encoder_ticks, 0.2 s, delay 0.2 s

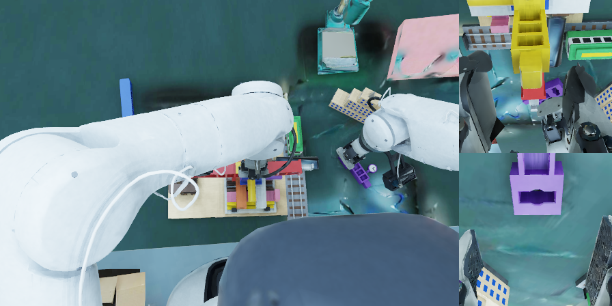R joints 19 -50 -54 -89 -159 -11 -43, 408 -287 73, 0 0 -100, -44 90 0, 71. L joints -46 -95 48 -93 154 22 40, 367 -10 252, 2 -2 -100, 100 -5 2, 42. Camera 170 52 1050, 26 -2 -97, -7 -100 0
2262,1483,1437,1040,238,1920,1562,71,1522,967,2589,990,3805,2304,2507,42

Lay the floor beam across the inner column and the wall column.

2220,1465,1437,1075,238,1928,1586,71,1522,967,2589,990,3805,2304,2507,42
